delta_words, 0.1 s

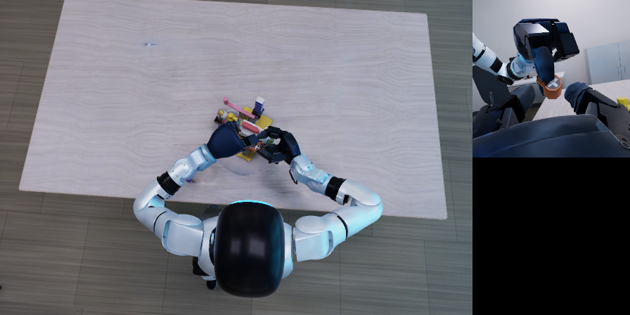R 65 802 228, -97 -26 -2, -7 18 98, 33, tips -18 69 128, -17 109 126, -51 51 54. L 35 792 223, 59 77 25, 75 -63 20, 25, tips 2 66 126, 3 98 131, 43 43 56. Camera 996, 0 97 23, 100 0 0

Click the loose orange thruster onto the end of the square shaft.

R left 7 up 2 near 1 tipaway 0 open 6t500500500i500500500m500500500 L right 0 close 25t500500500i500500500m500500500
